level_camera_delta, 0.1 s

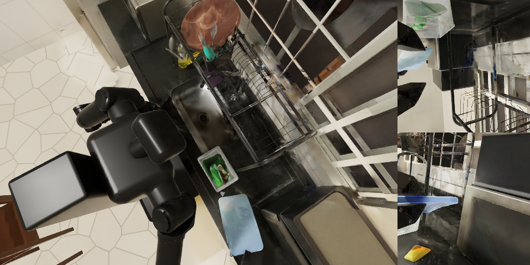R 226 1059 -324, 39 22 89, 9 96 -28, 11. L -77 1106 288, 87 -5 -49, -7 -100 -1, 50. Camera 1310, 0 97 24, 100 0 0

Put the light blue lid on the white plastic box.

R500500500500500500489 L466499547499485506501
